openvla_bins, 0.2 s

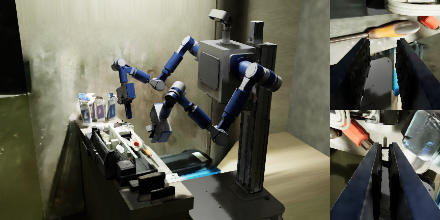R -196 36 2011, 16 98 -10, -46 16 87, 4. L -55 133 1723, -27 59 76, -26 -80 53, 20. Camera 841, 0 -94 -34

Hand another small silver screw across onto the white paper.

152 135 96 104 145 117 1 111 108 161 160 130 134 61
